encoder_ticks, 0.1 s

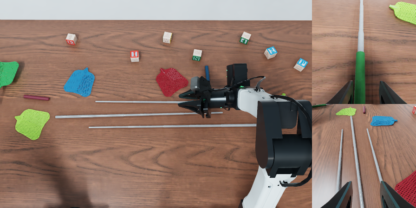R joints 2 115 60 -14 -71 -66, 366 -84 102, 10 95 -31, 99 -11 -3, 30. L joints 92 128 69 -48 59 102, 128 572 33, 87 -9 -48, -5 -99 10, 29. Camera 3 -16 893, 41 2 -91, 1 -100 -2
2073,3351,2733,1892,1245,1302,30,3093,3502,2833,1496,2725,3209,29

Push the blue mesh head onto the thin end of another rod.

2121,3316,2710,1870,1315,1271,30,3062,3403,2799,1519,2729,3145,63
